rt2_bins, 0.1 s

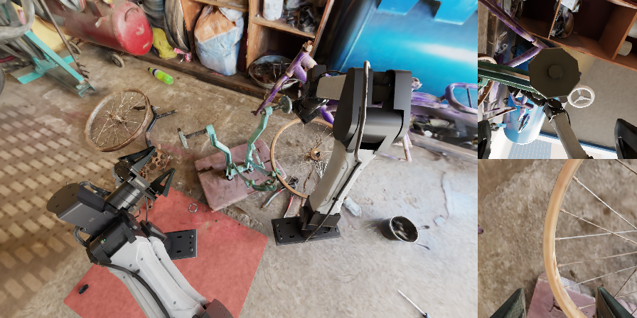R 448 -334 250, 42 -12 -90, -80 -52 -31, 48. L 189 180 394, 79 -62 -4, 21 21 95, 90. Camera -60 -3 790, 51 -6 -86, -12 -99 0

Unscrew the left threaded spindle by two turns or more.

1 128 128 128 128 128 128 130 128 128 128 128 128 128 18
